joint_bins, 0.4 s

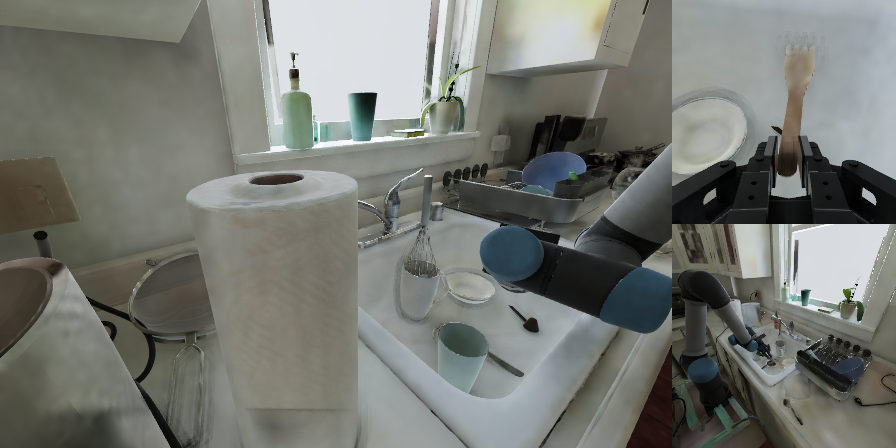R joints -171 -70 140 -163 -144 86, 390 -5 168, 15 -80 -59, -98 -19 1, 15. Camera 210 612 521, 76 -53 -38, -58 -82 -2

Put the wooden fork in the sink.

125 138 118 134 137 136 0
